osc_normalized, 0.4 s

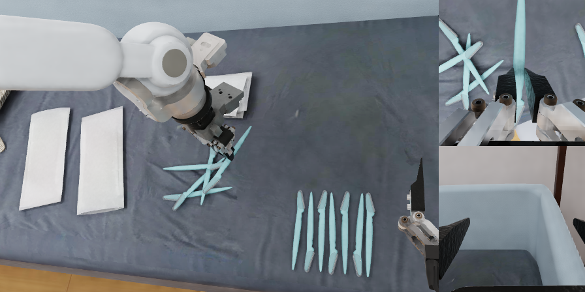R 373 -273 373, 100 3 3, 3 -100 -3, 97. L 488 82 119, -1 -3 -100, -47 -88 4, 10. Camera 149 -199 858, 41 34 -84, 16 -94 -30

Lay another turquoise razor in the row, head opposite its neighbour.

[0.000, 0.000, 0.000, 0.000, 0.000, 0.000, -1.00, -0.004, -0.061, 0.001, -0.001, 0.011, 0.297, 1.00]
